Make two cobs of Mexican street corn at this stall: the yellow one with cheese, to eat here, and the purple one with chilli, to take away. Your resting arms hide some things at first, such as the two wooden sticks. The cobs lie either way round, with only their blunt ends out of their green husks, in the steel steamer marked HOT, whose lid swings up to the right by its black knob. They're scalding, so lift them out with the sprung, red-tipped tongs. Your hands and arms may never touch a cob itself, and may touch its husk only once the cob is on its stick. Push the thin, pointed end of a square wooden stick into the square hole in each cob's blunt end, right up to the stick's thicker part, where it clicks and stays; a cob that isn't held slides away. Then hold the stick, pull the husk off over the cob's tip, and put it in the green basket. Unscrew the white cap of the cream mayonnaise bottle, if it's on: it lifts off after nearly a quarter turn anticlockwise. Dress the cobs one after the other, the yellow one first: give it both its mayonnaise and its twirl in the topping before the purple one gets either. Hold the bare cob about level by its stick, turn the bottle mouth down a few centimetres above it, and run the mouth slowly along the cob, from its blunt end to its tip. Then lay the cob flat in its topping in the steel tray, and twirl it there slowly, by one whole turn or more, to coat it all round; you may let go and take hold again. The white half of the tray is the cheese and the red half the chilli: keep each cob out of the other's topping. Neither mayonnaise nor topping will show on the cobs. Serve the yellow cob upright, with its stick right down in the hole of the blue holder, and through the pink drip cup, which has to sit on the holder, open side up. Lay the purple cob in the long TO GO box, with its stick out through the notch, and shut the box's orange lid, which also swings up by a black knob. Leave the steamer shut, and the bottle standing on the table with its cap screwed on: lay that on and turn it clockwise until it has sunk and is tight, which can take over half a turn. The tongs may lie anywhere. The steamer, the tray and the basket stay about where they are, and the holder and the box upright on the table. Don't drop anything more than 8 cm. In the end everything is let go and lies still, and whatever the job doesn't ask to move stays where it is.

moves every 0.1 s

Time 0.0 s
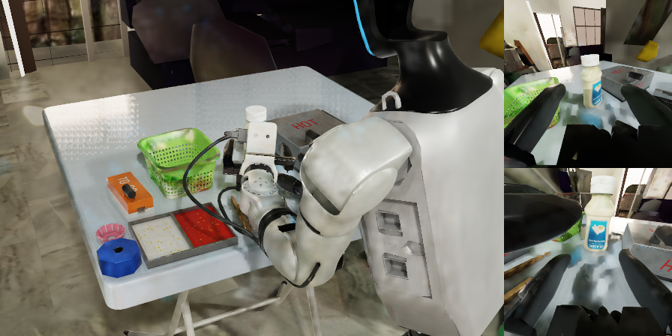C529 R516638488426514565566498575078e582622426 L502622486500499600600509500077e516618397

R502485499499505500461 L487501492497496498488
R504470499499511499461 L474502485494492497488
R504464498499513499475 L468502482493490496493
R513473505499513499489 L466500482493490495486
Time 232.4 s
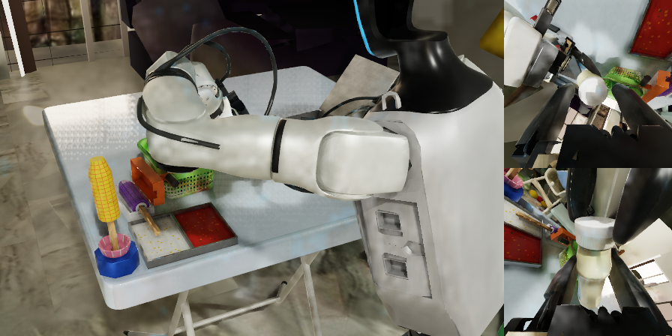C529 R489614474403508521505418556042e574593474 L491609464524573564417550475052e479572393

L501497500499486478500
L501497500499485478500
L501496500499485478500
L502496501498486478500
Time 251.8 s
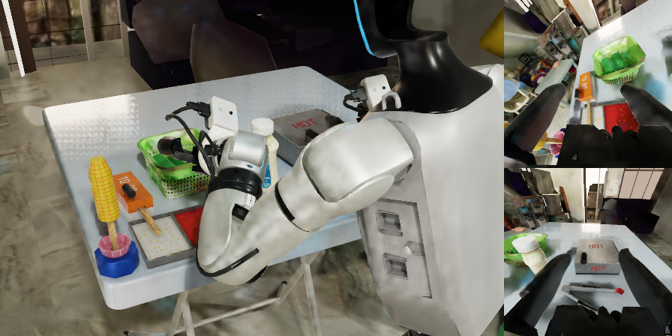C529 R541614495453516587588500548077e604588462 L471615461442536573579548539077e493609388

hold
hold
hold
hold
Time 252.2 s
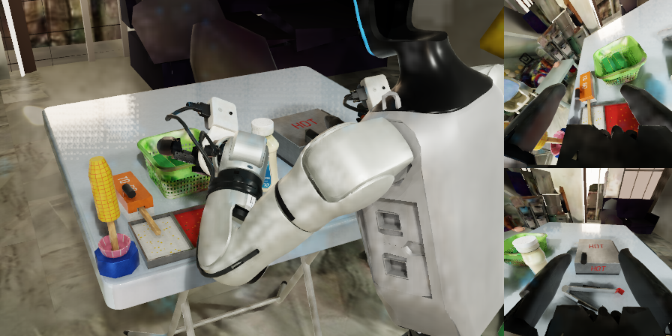C529 R541614495453516587588499548077e604588462 L471615461442536573579548539077e493609388

hold
hold
hold
hold
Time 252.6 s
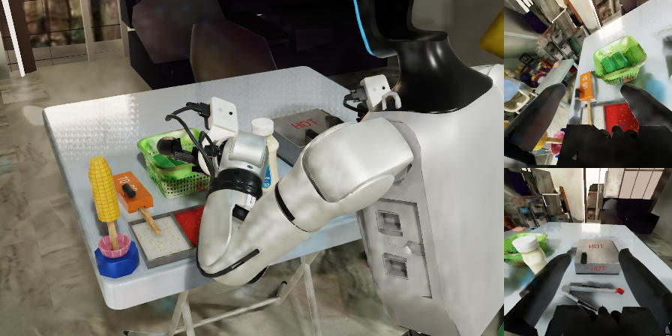C529 R541614495453516587588499548077e604588462 L471615461442536573579548539077e493609388

hold
hold
hold
hold
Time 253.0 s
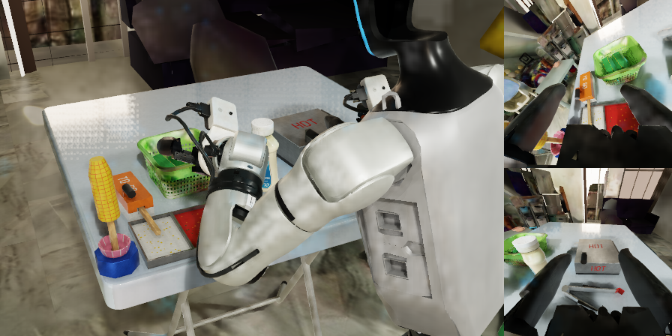C529 R541614495453516587588499548077e604588462 L471615461442536573579548539077e493609388

hold
hold
hold
hold
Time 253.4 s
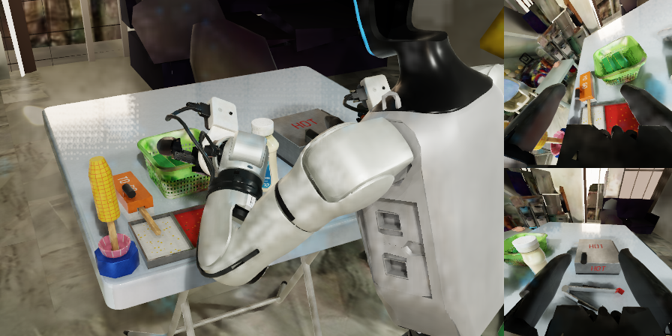C529 R541614495453516587588499548077e604588462 L471615461442536573579548539077e493609388

done
